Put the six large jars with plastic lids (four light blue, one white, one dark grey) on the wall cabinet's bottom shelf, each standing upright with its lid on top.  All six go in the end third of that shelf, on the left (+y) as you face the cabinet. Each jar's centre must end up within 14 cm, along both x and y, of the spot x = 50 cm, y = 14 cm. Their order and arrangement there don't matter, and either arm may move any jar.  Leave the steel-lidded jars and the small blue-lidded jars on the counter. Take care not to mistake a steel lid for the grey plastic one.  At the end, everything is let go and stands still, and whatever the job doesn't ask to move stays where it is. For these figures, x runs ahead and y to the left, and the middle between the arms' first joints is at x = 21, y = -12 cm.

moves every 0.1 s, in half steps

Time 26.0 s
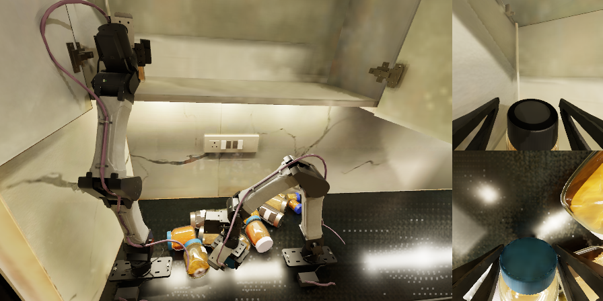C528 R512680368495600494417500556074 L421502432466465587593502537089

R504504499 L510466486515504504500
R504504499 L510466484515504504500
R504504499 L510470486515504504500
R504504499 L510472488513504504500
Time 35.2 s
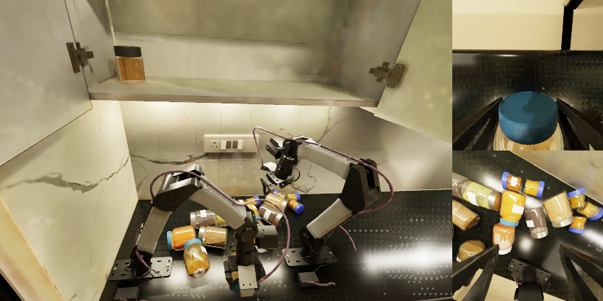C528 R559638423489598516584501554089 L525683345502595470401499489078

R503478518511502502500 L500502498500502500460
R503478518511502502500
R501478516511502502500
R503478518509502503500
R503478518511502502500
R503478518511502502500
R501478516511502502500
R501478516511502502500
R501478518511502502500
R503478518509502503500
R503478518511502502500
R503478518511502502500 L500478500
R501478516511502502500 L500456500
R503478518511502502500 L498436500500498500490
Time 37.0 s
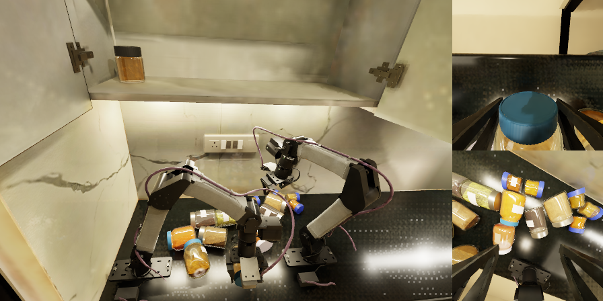C528 R559638423489598516584501554089 L526670345503595470401500488078

R503478518511502502500 L536304496499476458490
R503478518511502502500 L534292496498472450490
R503478518509502503500 L532290497497470444490
R503478518511502502500 L528286499496468440490
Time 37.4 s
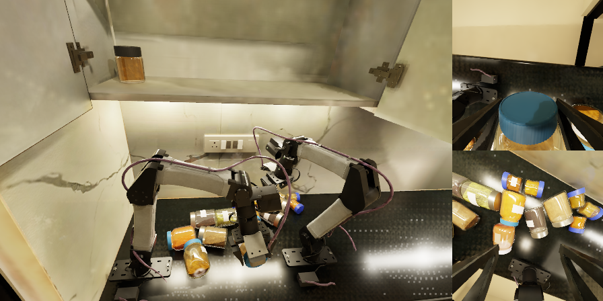C528 R559638423489598516584501554089 L532642345528592471405522477078

R501478518511502502500 L529282503495468434490
R501478516511502502500 L532270507492466426490
R501478516511502502500 L534258511491466418490
R503478518511502502500 L524252512490466414490
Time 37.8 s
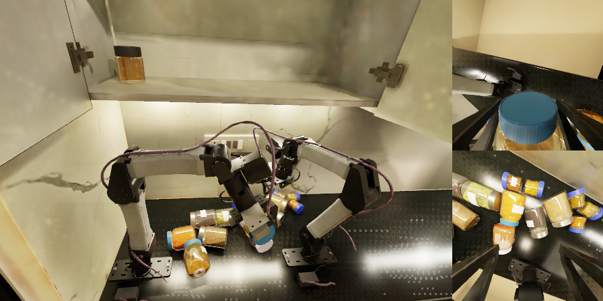C528 R559638423489598516584501554089 L534615345555580475418545464078

R503478518511502502500 L517244516487466411490
R503478518511502502500 L501240520485466411490
R503478518511502502500 L492232524485466409490
R503478518511502502500 L478228528485466405490
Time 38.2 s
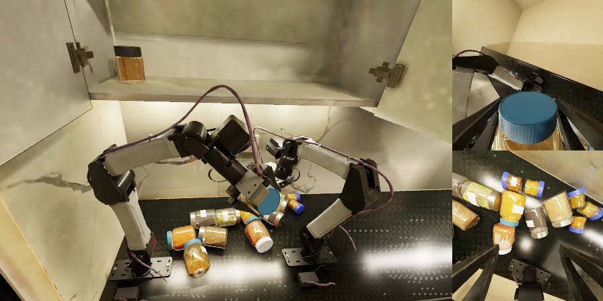C528 R559638423489598516584501554089 L534586347579559481440564452078

R503478518509502503500 L468226529482466404490
R501478518511502502500 L453226536482466404490
R501478516511502502500 L442222540480466402490
R501478516511502502500 L429222546480466400490
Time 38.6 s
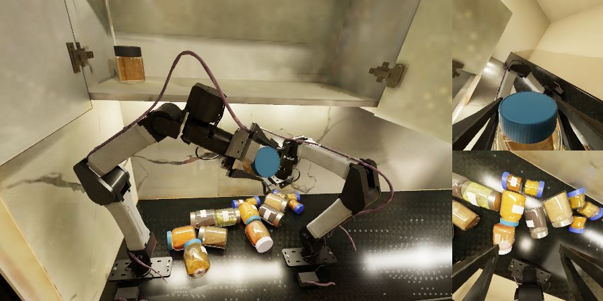C528 R559638423489598516584501554089 L530558351594532490468575441078

R503478518511502502500 L415226552477466398490
R503478518511502502500 L401232561477464398490
R503478518511502502500 L390236569477462396490
R503478518511502502500 L385248576475462399490
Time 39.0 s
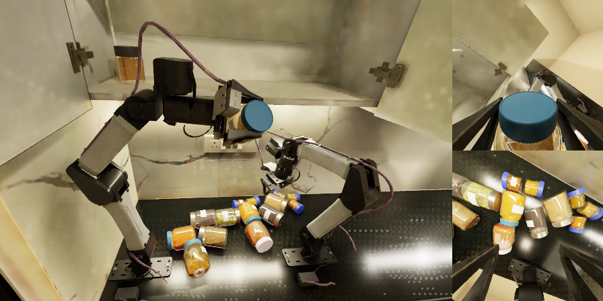C528 R559638423489598516584501554089 L523532357600502503500575434078

R503478518511502502500 L380260584476460401490
R503478518511502502500 L371278594474456403490
R501478518511502502500 L366296597475454407490
R501478518511502502500 L359322604475450411490
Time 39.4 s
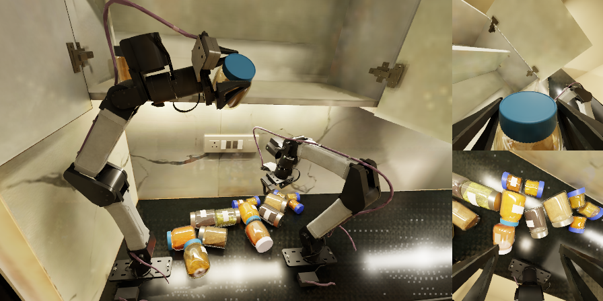C528 R559638423489598516584501554089 L511509372593474526537563432078

R501478516511502502500 L351340607476448413490
R503478518511502502500 L341364607478444416490
R503478518511502502500 L335378604481444418490
R503478518511502502500 L329394597483442422490
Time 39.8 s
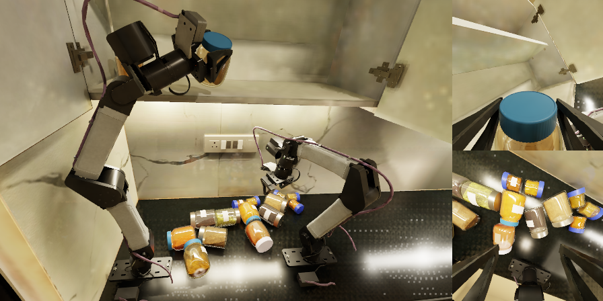C528 R559638423489598516584501554089 L496498393571459557570544444078

R503478518511502502500 L326406587487444423490
R503478518511502502500 L332426578490444427490
R501478516511500502500 L340444575493444432490
R501478516509500503500 L348458573496444436490
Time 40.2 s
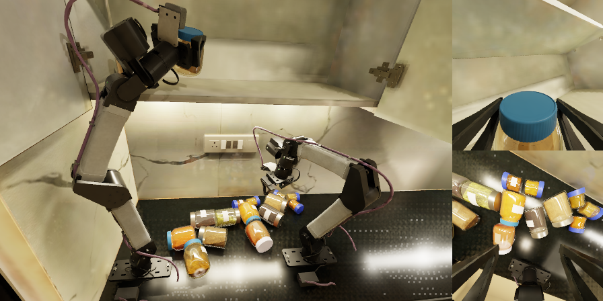C528 R559638423489598516584501554089 L475494412537455581593522470078

R501478516509502503500 L354472575499442441490
R501478516509502503500 L366478560503448447490
R501480516509500503500 L376478545508454452490
R500480514509500503500 L392470520515464457490
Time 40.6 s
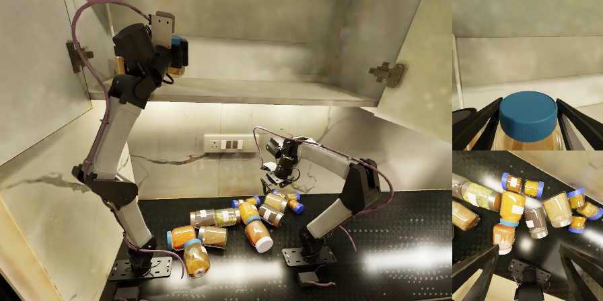C528 R560638423488598517585501553089 L457500429503461592600509500078

R500480514509500503500 L403460502522470462490
R500480514509500503500 L425458486523480466490
R500480514509500503500 L438458478523486470490
R500480514509500503500 L452470469516490475490
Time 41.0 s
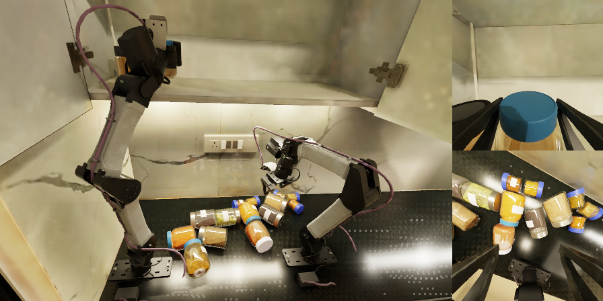C528 R560638423488598517585501553089 L449502435489464593599502513078

R500480514509500503500 L460484464509494480490
R500480514509500503500 L463488459507494481490
R500482512508500501500 L462488455509496480490
R499488508506500501500 L465486459509494482490
